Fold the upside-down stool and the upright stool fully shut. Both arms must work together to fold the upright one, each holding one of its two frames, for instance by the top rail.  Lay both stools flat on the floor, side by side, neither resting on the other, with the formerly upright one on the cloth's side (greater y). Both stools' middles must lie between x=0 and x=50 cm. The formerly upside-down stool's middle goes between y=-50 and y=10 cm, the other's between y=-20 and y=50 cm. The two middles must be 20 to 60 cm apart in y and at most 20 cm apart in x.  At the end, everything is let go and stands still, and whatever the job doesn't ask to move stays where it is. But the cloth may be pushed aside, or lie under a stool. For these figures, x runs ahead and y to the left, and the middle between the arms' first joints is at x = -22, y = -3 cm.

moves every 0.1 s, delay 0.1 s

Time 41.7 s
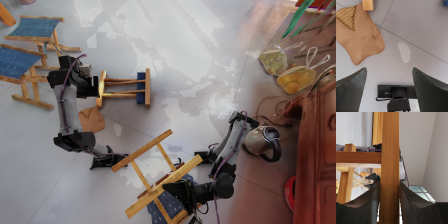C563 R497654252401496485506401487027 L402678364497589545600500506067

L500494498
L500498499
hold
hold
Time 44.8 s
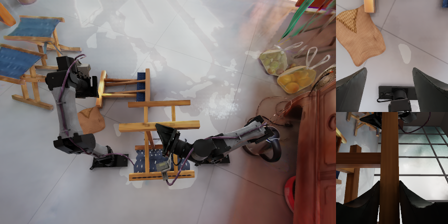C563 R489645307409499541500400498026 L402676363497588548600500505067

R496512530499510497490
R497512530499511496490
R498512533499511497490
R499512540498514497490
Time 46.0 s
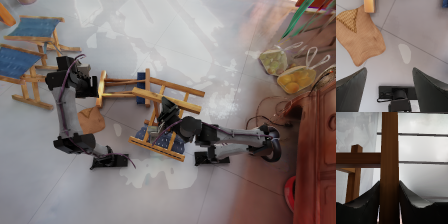C563 R496648342433503574498400502026 L402676363497588548600500505067

R521504537496517501490
R527504535495518502490
R531506535494518502490
R534506534493518503490
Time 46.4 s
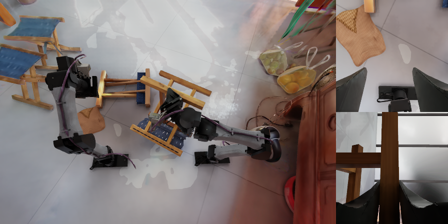C563 R503647352445504583500400504026 L402676363497588548600500505067

R536505532493518504490
R537504530494518506490
R527504521495513506490
R528504522495513506490
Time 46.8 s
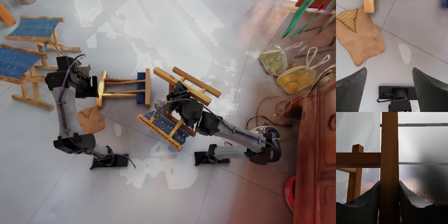C563 R514647362460507591503400509026 L402676363497588548600500505067

R531505525494514506490
R536505530494516507490
R526505522495512506490
R523509523495511507490
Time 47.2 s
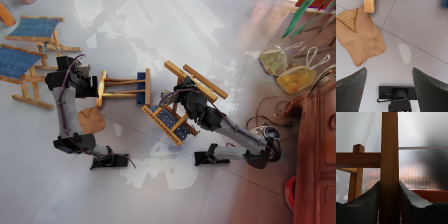C563 R526646370475509596508401511026 L402676363497588548600500505067

R522513527494511508490
R526515533493514509490
R518514526494511507490
R519515525494510508490
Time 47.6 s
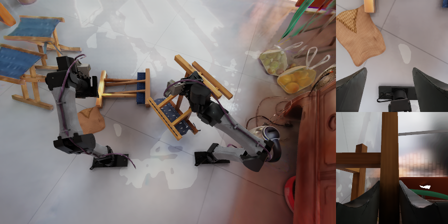C563 R535648378486511598514402513026 L402676363497588548600500505067

R522516527494511510490
R527517532494513511490
R520515525495511510490
R520517525495510510490
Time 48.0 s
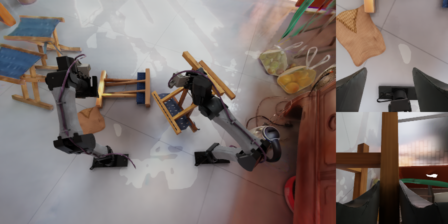C563 R543651386497515599520403515026 L402676363497588548600500505067

R522517527495511512490
R527519532495513514490
R521517524496511513490
R520520524497511514490
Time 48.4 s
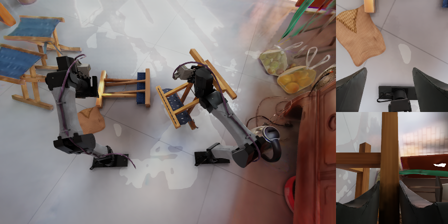C563 R551654394507519598527405517026 L402676363497588548600500505067

R520521527497511515490
R525523532497513517490
R519518525499511516490
R516520524500511517490
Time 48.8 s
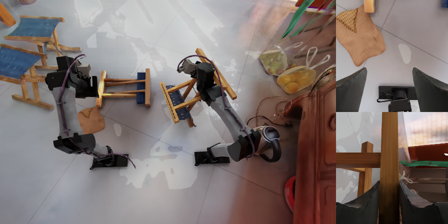C563 R557660401513524596534408518026 L402676363497588548600500505067

R514523527500512520490
R516528533500513522490
R512524524500511519490
R509530522500511519490
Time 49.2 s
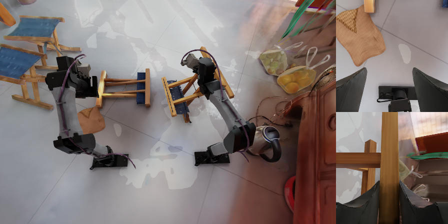C563 R563665411521527594546412515026 L402676363497588548600500505067

R507535523499511520490
R508542529499512522490
R507538523499510520490
R506544520499510521490
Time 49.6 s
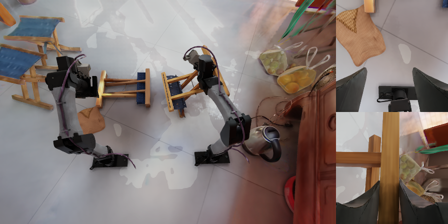C563 R565671417524529593554417512026 L402676363497588548600500505067

R505549519498509522490
R505558524497510524490
R502554518496509521490
R502560512496507522490
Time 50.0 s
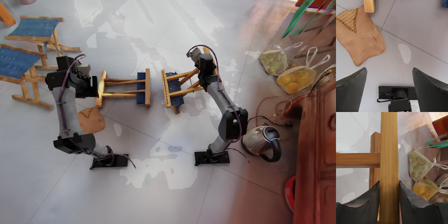C563 R568678424527531591566425506026 L402676363497588548600500505067

R503566507496505524490
R504575505495505526490
R507585501492505528490
R503575498492505524490
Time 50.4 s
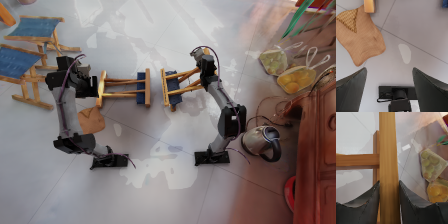C563 R570684427524531592574433503027 L402676363497588548600500505067

R500580495491503525490
R501584494491503525490
R498577493490502522490
R498582492489502523490
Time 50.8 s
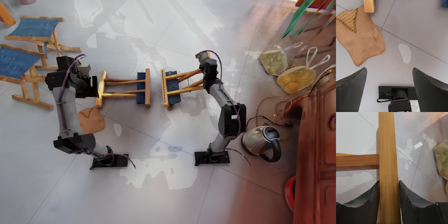C563 R574695428520533592584446501027 L402676363497588548600500505067

R496572491489502519490
R497580490488502521490
R496572488488502519490
R498581487488501521490
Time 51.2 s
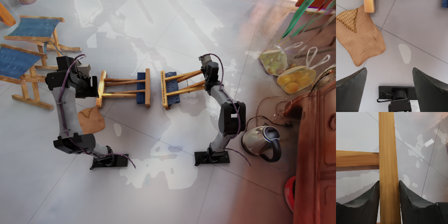C563 R575701429517534592588453501027 L402676363497588548600500505067

R497572487488501518490
R495568486488501516490
R496574485488502518490
R496570485488502516490
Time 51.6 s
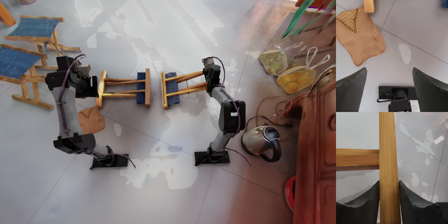C563 R577708429514535593592461501027 L402676363497588548600500505067

R496579484487502519490
R496570483487502517490
R498574482487501518490
R498574481487501518490
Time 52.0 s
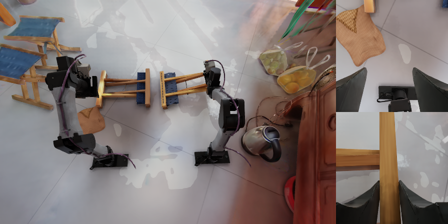C563 R578714430510536593595468502026 L402676363497588548600500505067

R496569481487501517490
R494562480486502514490
R494561479487502514490
R496564480487502515490
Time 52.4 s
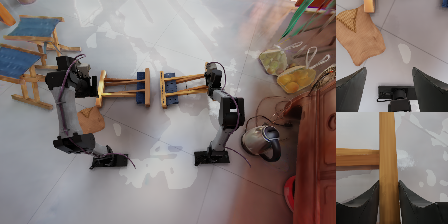C563 R579719430508536593596473502026 L402676363497588548600500505067

R495568479486502516490
R495566478486502516490
R495564477486502515490
R495562477487502514490
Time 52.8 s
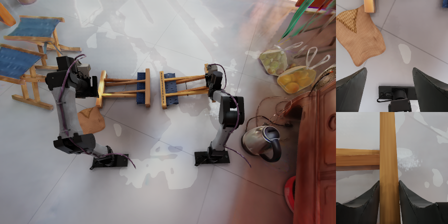C563 R580723431506537593598478503026 L402676363497588548600500505067

R494562477487502514490
R494561477486502514490
R494559477486502513490
R494556476487502512490
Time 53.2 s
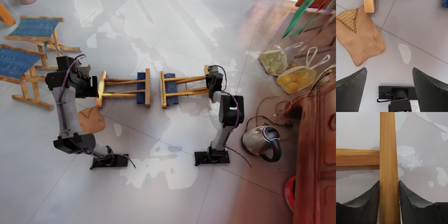C563 R580726431504537593598481503026 L402676363497588548600500505067

R494554476487502511490
R493553476487502511490
R493552476487502511490
R493552476486502511490
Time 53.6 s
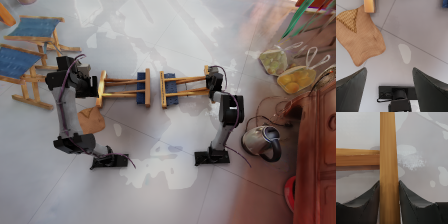C563 R580727431504537593598482503026 L402676363497588548600500505067

R493552476486502511490
R493546478488502509490
R495536482490501507490
R498522488493501503490
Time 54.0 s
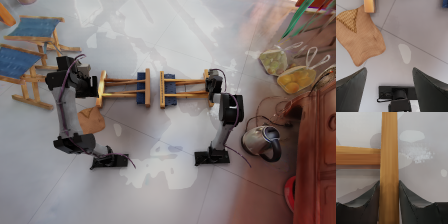C563 R580736427503544590600491501026 L402676363497588548600500505067

R498514492495500501490
R499513492496500501490
R499504496498500500540
R500496500500500500540
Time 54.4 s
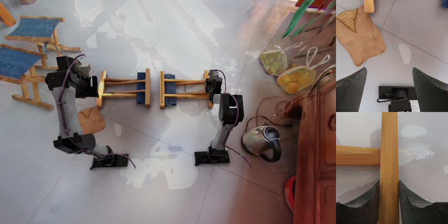C563 R579736427502544590600492501038 L402676363497588548600500505067

R501495501500500499530
R502495501
R502482499
R502468497
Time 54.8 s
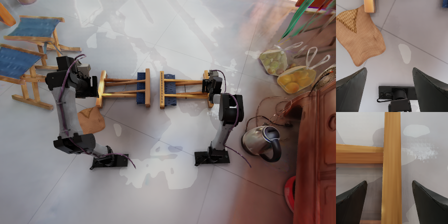C563 R579737426501545589600493502068 L402676363497588548600500505067

R502443495503501498500
R502421495506501498500
R504409494509501497500
R504428499509501497500
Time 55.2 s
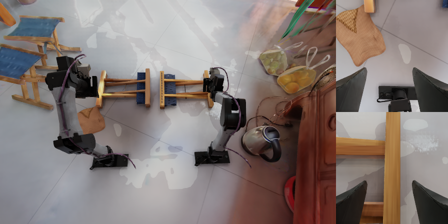C563 R578724421501550587600494503068 L402676363497588548600500505067

R506435495507501497500
R508440486503501497500
R510430480504501497500
R513415479508501497500
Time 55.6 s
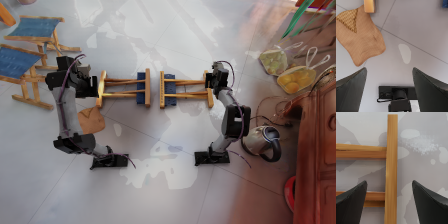C563 R577710416499551586600495504068 L402676363497588548600500505067

R514431487509501497500
R515437484508501496500
R511462488503501496500
R510473493503501496500
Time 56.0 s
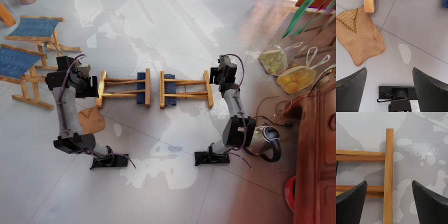C563 R579693412499547588600495503068 L402676363497588548600500505067

R509478498504501495500
R509483498503501495500
R509483498503501495500
R509483498504501495500
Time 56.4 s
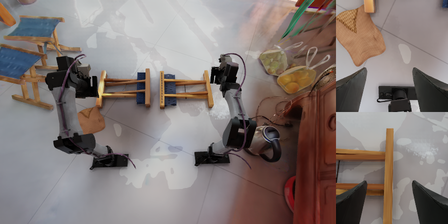C563 R579691411499547588600496503068 L402676363497588548600500505067

R508484499504501496500
R505488499503501497500
R503494500
R502500500
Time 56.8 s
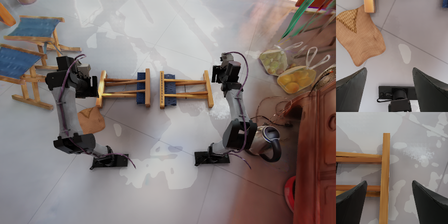C563 R581687410500543590600492503068 L402676363497588548600500505067

R502502500
R502502500
R501502500
hold
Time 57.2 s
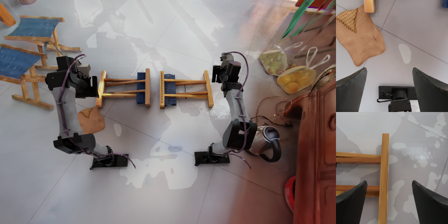C563 R581687410501543590600492503068 L402676363497588548600500505067

hold
hold
hold
hold
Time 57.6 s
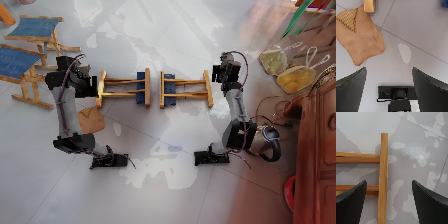C563 R581687410501543590600491503068 L402676363497588548600500505067

hold
hold
hold
hold
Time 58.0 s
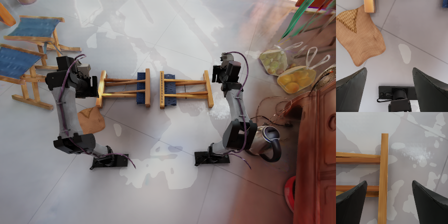C563 R581687410501543590600491503068 L402676363497588548600500505067

hold
hold
hold
hold
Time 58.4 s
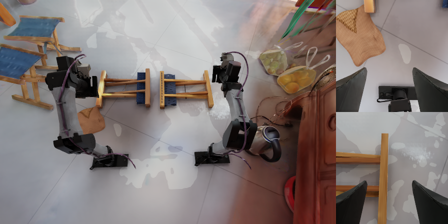C563 R581687410501543590600491503068 L402676363497588548600500505067

hold
hold
hold
hold
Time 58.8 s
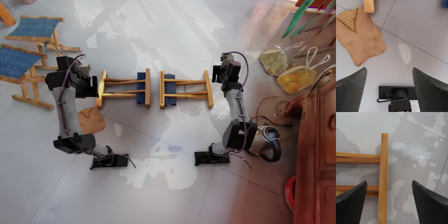C563 R581687410501543590600491503068 L402676363497588548600500505067

done
